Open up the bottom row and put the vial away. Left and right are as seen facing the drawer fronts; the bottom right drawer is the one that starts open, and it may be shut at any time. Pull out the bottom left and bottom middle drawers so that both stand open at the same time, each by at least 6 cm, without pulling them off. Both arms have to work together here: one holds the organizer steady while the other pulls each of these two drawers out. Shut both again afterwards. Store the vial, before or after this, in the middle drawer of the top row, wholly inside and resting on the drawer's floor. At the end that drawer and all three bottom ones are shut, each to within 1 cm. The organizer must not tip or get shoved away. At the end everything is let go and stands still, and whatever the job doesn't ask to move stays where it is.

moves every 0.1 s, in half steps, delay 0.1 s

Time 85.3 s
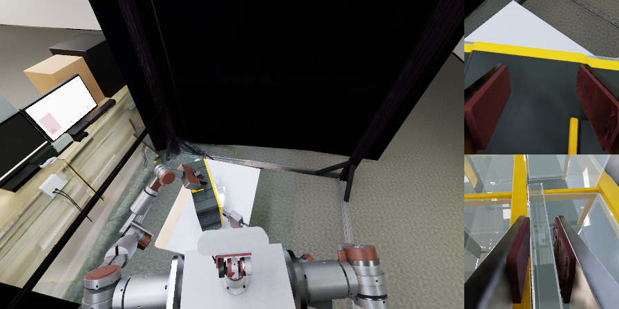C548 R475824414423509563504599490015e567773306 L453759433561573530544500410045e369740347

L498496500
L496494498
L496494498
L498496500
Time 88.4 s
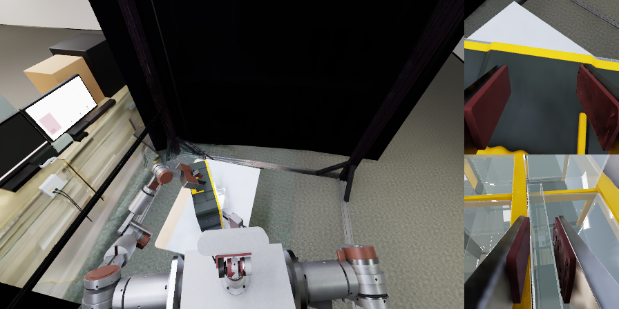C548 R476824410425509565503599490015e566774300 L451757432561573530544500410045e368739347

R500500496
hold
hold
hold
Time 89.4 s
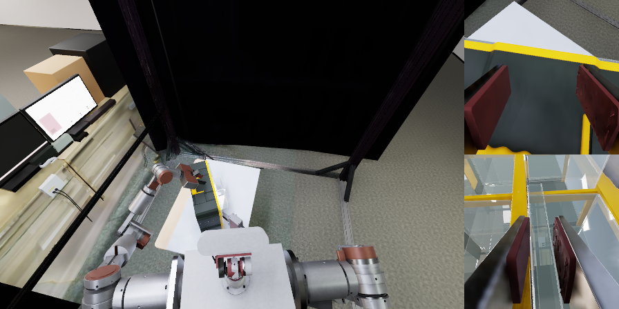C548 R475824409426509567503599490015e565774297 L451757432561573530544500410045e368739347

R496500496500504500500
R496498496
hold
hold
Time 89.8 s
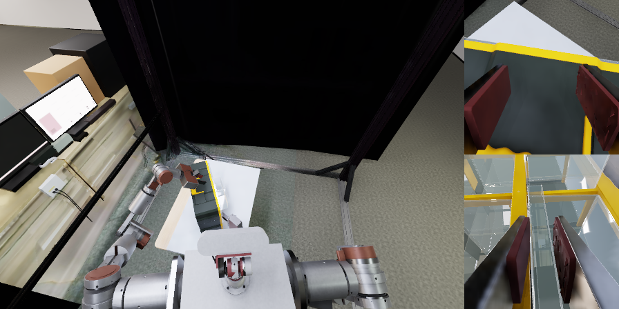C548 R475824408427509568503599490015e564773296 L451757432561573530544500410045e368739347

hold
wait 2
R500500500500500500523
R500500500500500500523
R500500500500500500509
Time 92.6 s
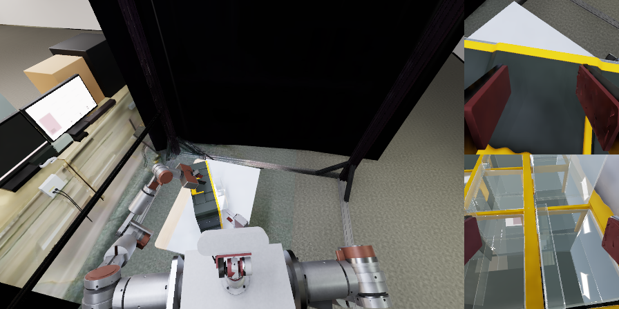C548 R485822407427509568502599490083e573777291 L451757432561573530544500410045e368739347

R504498502
R506500500
R506500500
R504500500
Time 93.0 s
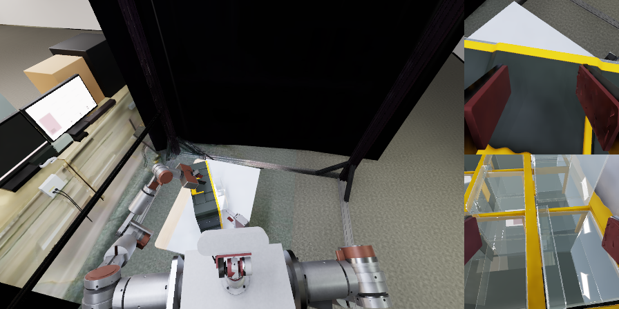C548 R486821408427509568502599490083e574777291 L451757432561573530544500410045e368739347

R504498500
R506498500
R504500500
R504500500
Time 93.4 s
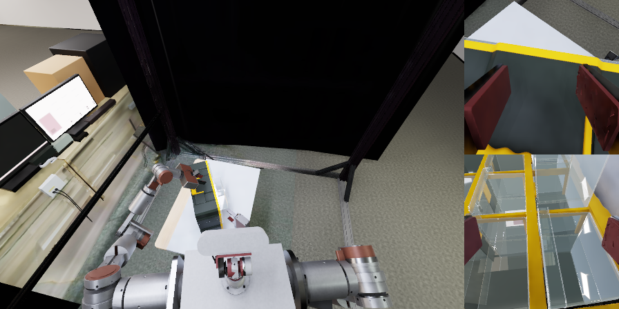C548 R487821408427509568502599490083e574777291 L451757432561573530544500410045e368739347

R504498500
hold
hold
hold
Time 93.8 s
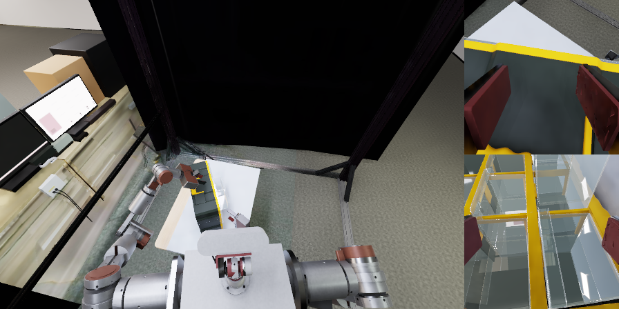C548 R487821408427509568502599490083e575777292 L451757432561573530544500410045e368739347

hold
R498498504502498496500e502500504
R493494510511494489500e507502516
R487488517520486477500e518502531
R486484527528480468500e527502550
R490484535537476458500e534500562
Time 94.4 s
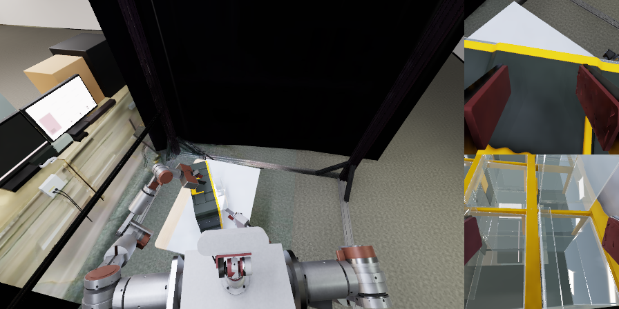C548 R485819410423512562518598504083e579777298 L451757432561573530544500410045e368739347

R495486544541474449500e540496571
R505490552546474443500e545492579
R518494561552474439500e549486585
R532496568552476439500e549482583
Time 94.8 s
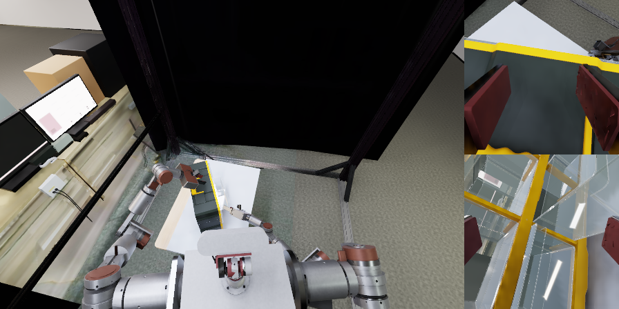C548 R485818421419526553551575542083e588776313 L451757432561573530544500410045e368739347

R545496577550480439500e549476581
R555492582550482439500e549472579
R559490580548484445500e546472569
R561486578543488451500e542470561
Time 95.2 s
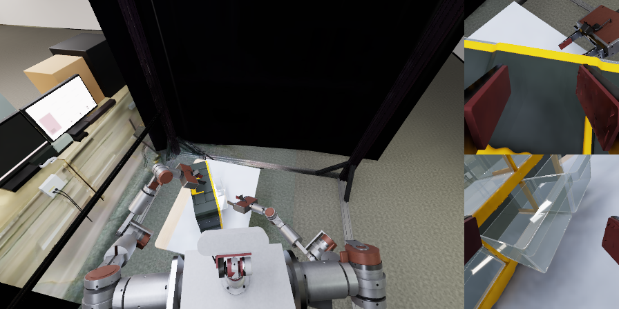C548 R496817437427541554566527570083e597771329 L451757432561573530544500410045e368739347

R554486566535492460500e533474548
R541488551524494471500e524480536
R524492530513496485500e513488521
R509496511506498494500e506496506
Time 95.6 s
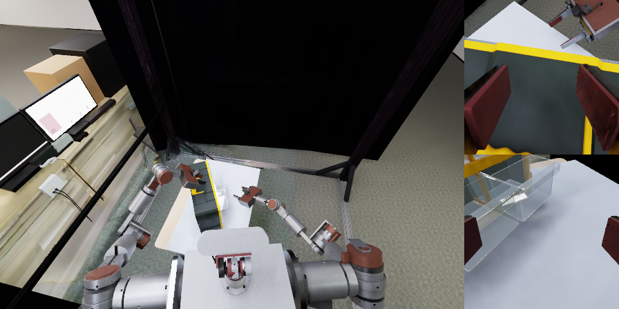C548 R505814448433546559565498576083e603767337 L451757432561573530544500410045e368739347

hold
hold
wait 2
R498502500500500498500e500498502
R492506499502500494500e496496506
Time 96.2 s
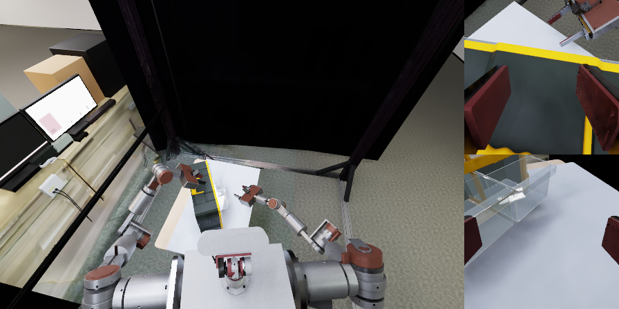C548 R505815448434546559565497576083e603766338 L451757432561573530544500410045e368739347

R486512499505498488500e491494511
R480518499507496480500e489490519
R478520503512494477500e486486523
R478518507516492475500e484484527
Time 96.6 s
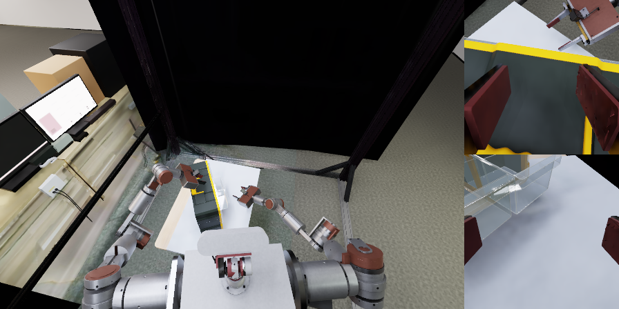C548 R501818448439551560562484577083e601764341 L451757432561573530544500410045e368739347

R479516511518494475500e482482529
R479510515522494473500e480480531
R481504519524492471500e480478531
R483496521526490474500e480478531
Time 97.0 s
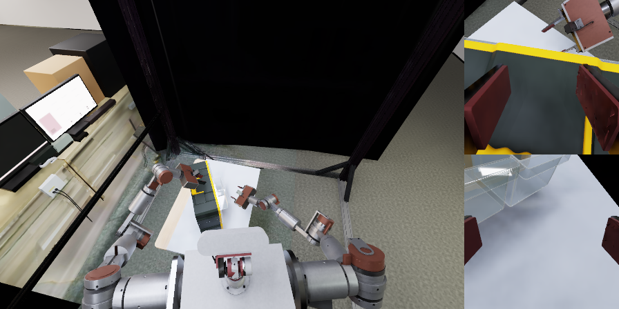C548 R498821451446553565553462575083e598760347 L451757432561573530544500410045e368739347

R482490525526490476500e482478529
R484488525525492480500e482478527
R484484523523492483500e486480523
R489484519519492485500e489484517
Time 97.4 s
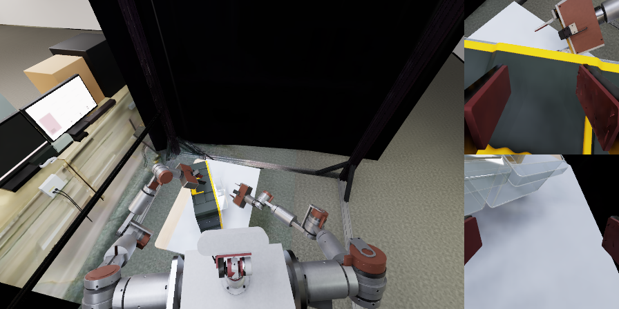C548 R495819456450549571541441570083e594756352 L451757432561573530544500410045e368739347

R491486515515494489500e493488514
R495490508508496495500e497492508
R498496504e500496504
hold
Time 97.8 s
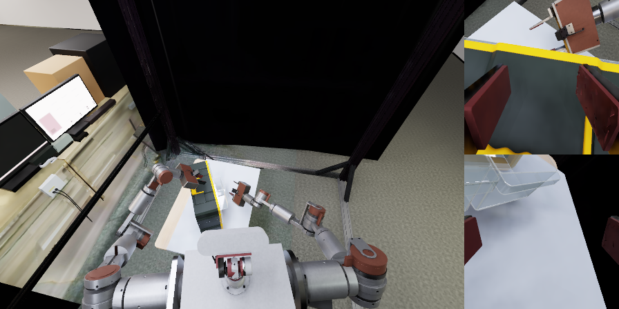C548 R493817458450546573536435567083e593754355 L451757432561573530544500410045e368739347

hold
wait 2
R488500497
R476502494
R472502494
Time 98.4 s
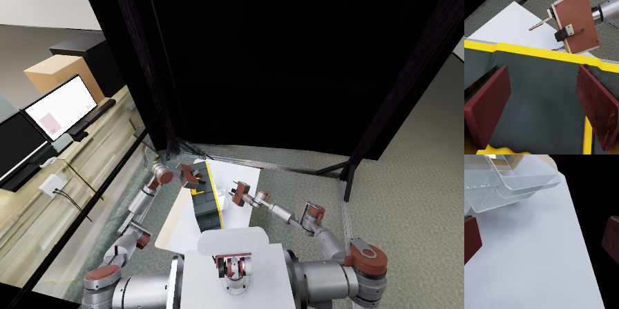C548 R491817458450546573536434566083e590754354 L451757432561573530544500410045e368739347

R474500492e469514478
R474500492e468518474
R474502492
R471502490
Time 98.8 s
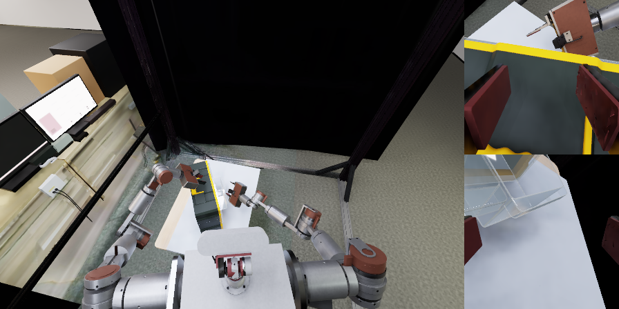C548 R486817456450546573536434566083e585756351 L451757432561573530544500410045e368739347

R474500492
R484500495
R486500495e477512478
R482500495e473512476
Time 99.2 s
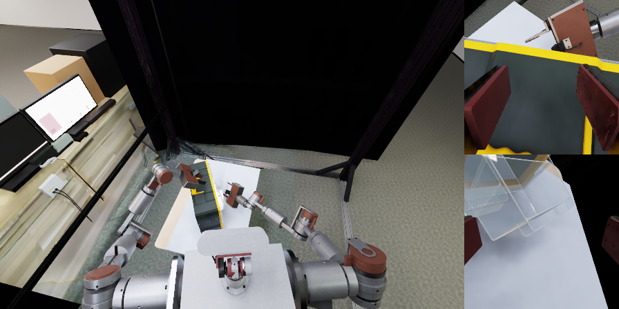C548 R482817455450546573534433566083e580756349 L451757432561573530544500410045e368739347

R482502493
R486500495
R486500495
R484500495
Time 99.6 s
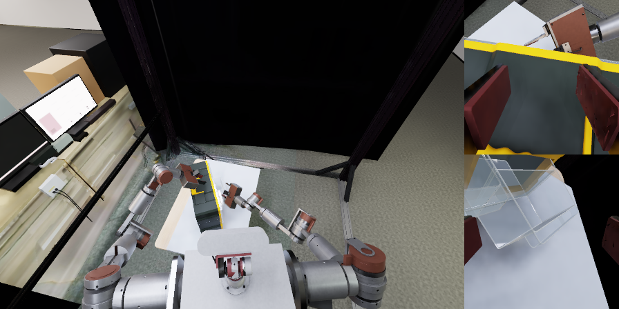C548 R478817454450546573536434566083e576757347 L451757432561573530544500410045e368739347

R488500495
R488500495
R490500497
R490500497
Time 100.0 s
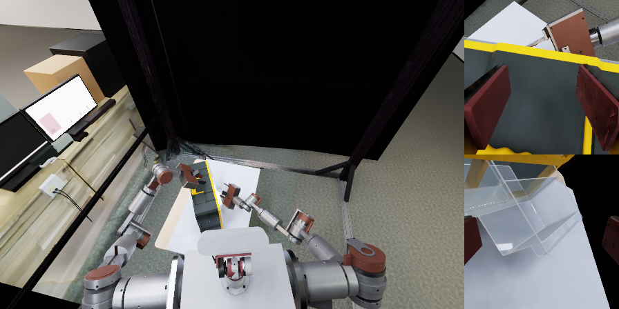C548 R476817453450546573536434566083e573757346 L451757432561573530544500410045e368739347

R490500497
R492500497
R494500498
R496500500e489502491
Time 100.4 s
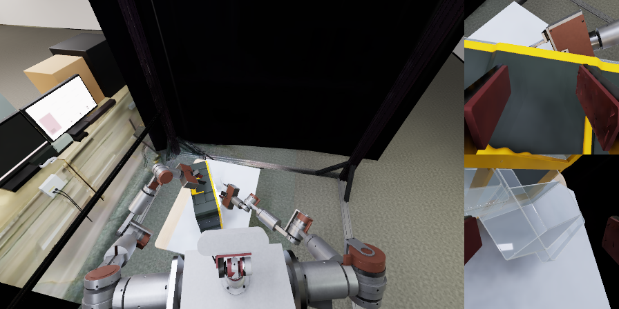C548 R474817453450546573535434566083e572757345 L451757432561573530544500410045e368739347

R494500500e489502491
R494500498
R494500498
R496500498
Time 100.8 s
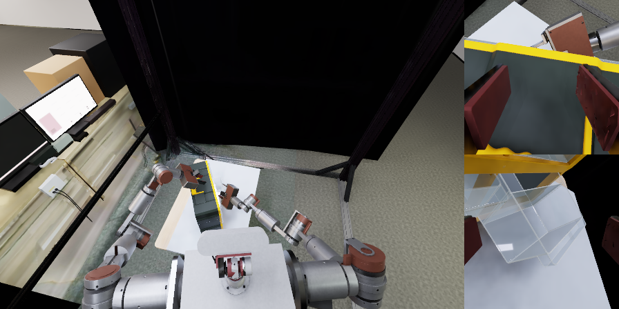C548 R473817453450546573536434566083e570757344 L451757432561573530544500410045e368739347

R496500498
R496500500
R496500500
R494500498
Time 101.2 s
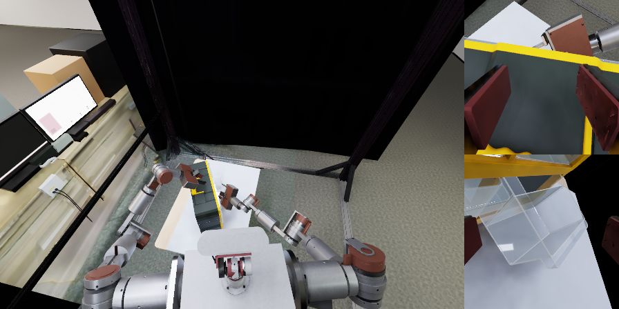C548 R472818452450546573535434566083e569757344 L451757432561573530544500410045e368739347

R494500498
R496500500
R496500500
R496500498
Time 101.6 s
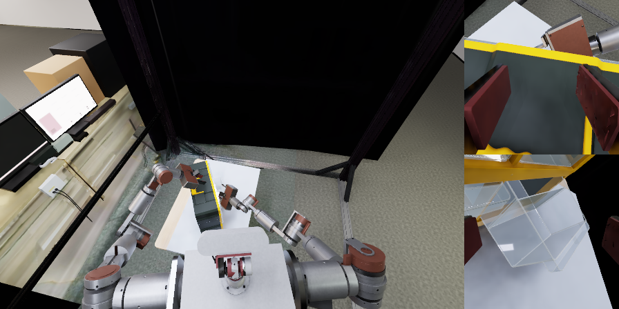C548 R472818452450546573536434567083e568757344 L451757432561573530544500410045e368739347

hold
hold
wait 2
R512500505
R524500508500504502500
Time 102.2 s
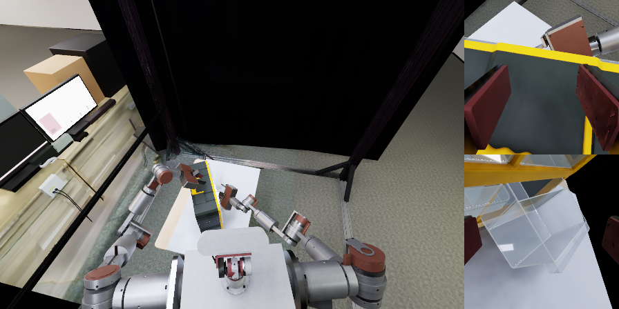C548 R472817452449546573536434566083e569757344 L451757432561573530544500410045e368739347

R528500508
R526502504498504500500
R528502506
R528502508498504502500
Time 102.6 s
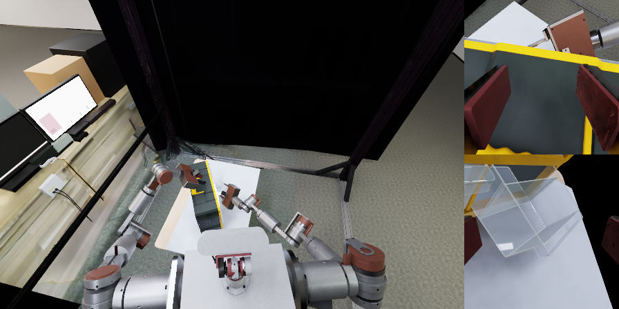C548 R477817453451546574538435566083e572759343 L451757432561573530544500410045e368739347

R518500507
R518500505
R524502506498502500500
R520502505
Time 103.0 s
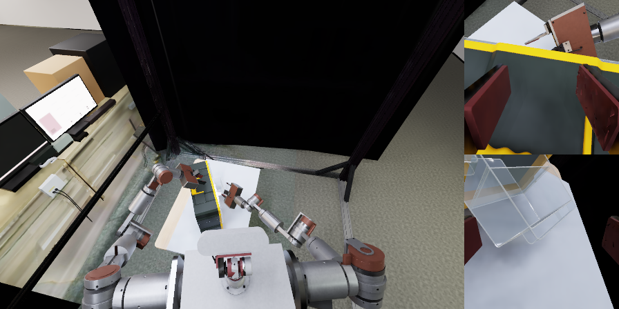C548 R482817455452547574540436566083e575760343 L451757432561573530544500410045e368739347

R518500507500502502500
R523502510500504502500
R516502507
R514500507498502500500
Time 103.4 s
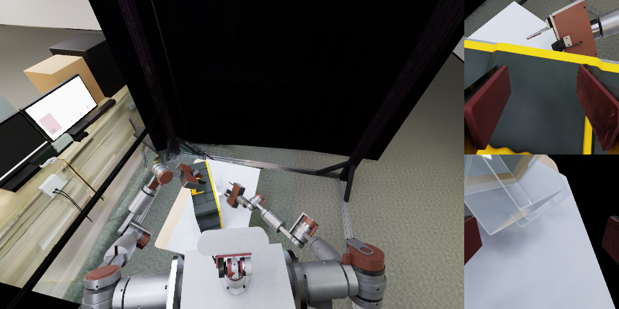C548 R485818456453547575542437565083e578760343 L451757432561573530544500410045e368739347

R521502509498504502500
R516502505
R513500509
R517500515498502500500e511492515
